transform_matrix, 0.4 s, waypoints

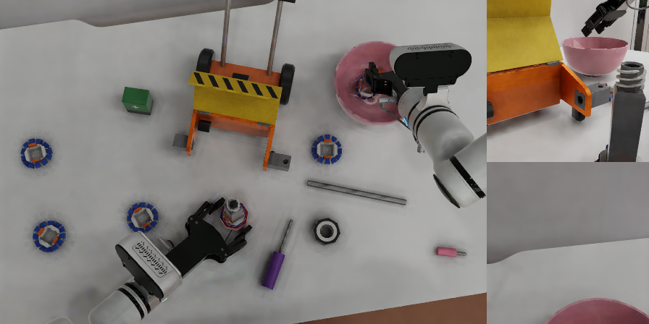R 496 -285 103, 71 -4 -71, -6 -100 0, 48. L 307 8 15, 53 -75 -39, -82 -58 1, 58. Camera 152 9 975, 25 -4 -97, -15 -99 0
right matrix: 0.705 -0.056 0.707 0.496 -0.043 -0.998 -0.036 -0.285 0.708 -0.005 -0.707 0.103; gripper: 0.048
left matrix: 0.229 -0.815 0.532 0.307 -0.313 -0.579 -0.753 0.008 0.922 0.006 -0.388 0.015; gripper: 0.058

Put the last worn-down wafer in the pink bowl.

right matrix: 0.681 0.277 0.678 0.371 0.194 -0.961 0.198 -0.187 0.706 -0.003 -0.708 0.105
left matrix: 0.230 -0.815 0.533 0.282 -0.314 -0.580 -0.752 0.045 0.921 0.005 -0.389 0.049; gripper: 0.059
